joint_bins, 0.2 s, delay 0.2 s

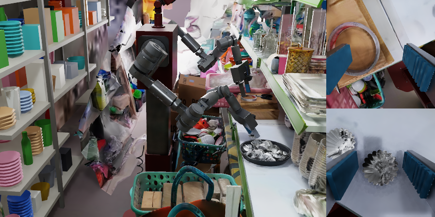R joints 144 -78 14 85 31 -64 -137, 473 -123 30, 51 29 -81, 50 -87 0, 53. L joints -137 -99 146 -91 -23 112 -39, 447 138 162, 29 -3 -96, -42 -90 -10, 61. Torso joints 360. Base. Camera 249 -1894 792, -12 93 -34, 99 13 0

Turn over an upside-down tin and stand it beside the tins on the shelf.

130 128 129 132 130 124 128 185 128 128 128 128 128 128 128 213 128 128 128 128
